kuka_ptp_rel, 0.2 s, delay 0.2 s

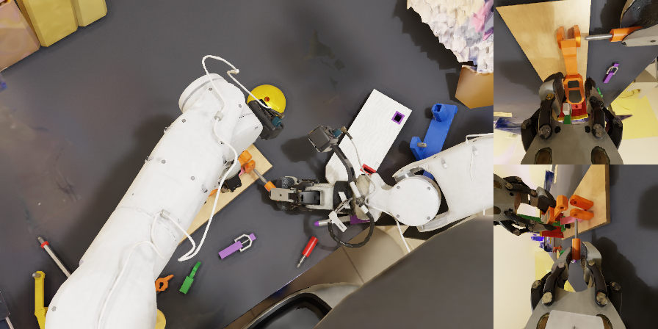R joints -21 -29 -34 -108 33 -17 -27, 351 -115 46, 63 69 -36, 5 -50 -87, 15. L joints -1 -100 19 -50 1 -27 -74, 425 -44 79, -5 8 -100, -100 -5 5, 36. Camera 208 46 1001, 22 -15 -96, -56 -83 0

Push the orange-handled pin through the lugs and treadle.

R: GRIP(0.0)
L: PTP_REL {A1 -0.13, A2 -0.72, A3 2.19, A4 0.93, A5 -1.21, A6 -0.29, A7 1.66}
L: GRIP(0.0)
